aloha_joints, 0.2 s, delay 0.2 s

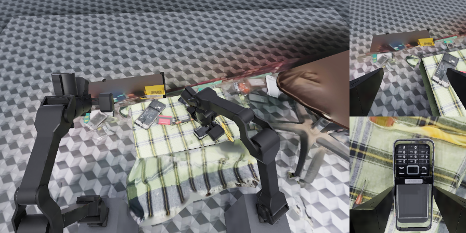R joints 34 121 94 -63 13 91, 352 -118 34, 11 -18 -98, -84 -54 1, 49. L joints -1 70 73 -46 1 0, 349 307 263, 74 -2 -67, -2 -100 0, 86. Camera -122 8 862, 54 1 -84, -2 -100 -3
[-0.009, 1.226, 1.283, -0.797, 0.009, 0.007, 1.00, 0.588, 2.117, 1.637, -1.102, 0.218, 1.584, 0.57]

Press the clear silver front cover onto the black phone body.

[-0.009, 1.226, 1.283, -0.797, 0.009, 0.007, 1.00, 0.584, 2.119, 1.633, -1.095, 0.216, 1.579, 0.50]
